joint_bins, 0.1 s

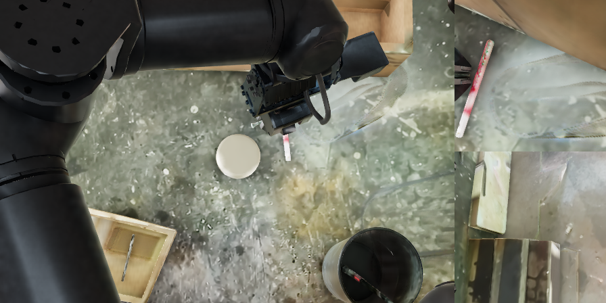R joints 0 -9 0 -117 -9 42 5, 565 -226 113, 95 16 -28, 16 -99 -2, 107. L joints -89 21 -107 -94 105 71 18, 373 71 13, 0 0 -100, -93 -38 0, 8. Camera 154 192 842, 20 -7 -98, -1 -100 7

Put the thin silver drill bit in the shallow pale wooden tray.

128 128 128 128 128 128 128 255 128 128 128 128 129 128 129 0
